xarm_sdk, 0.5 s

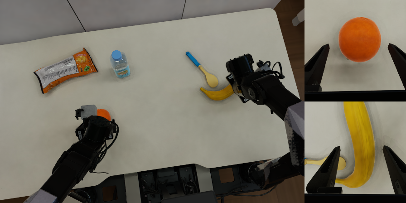R 330 -291 41, 30 -18 -94, -87 -46 -19, 71. L 261 216 62, 55 -1 -84, -4 -100 -2, 97. Camera 152 45 840, 20 -3 -98, -14 -99 0
right.set_servo_cartesian([330.2, -290.6, 41.2, -168.2, -17.1, -65.8])
right.set_gripper_position(618)
left.set_servo_cartesian([260.8, 216.5, 61.8, -178.9, -33.3, -2.8])
left.set_gripper_position(840)

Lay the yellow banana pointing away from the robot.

right.set_servo_cartesian([333.8, -296.1, 21.8, -168.7, -16.5, -65.9])
right.set_gripper_position(105)
left.set_servo_cartesian([248.4, 222.1, 134.2, -180.9, -39.1, -10.1])
left.set_gripper_position(850)
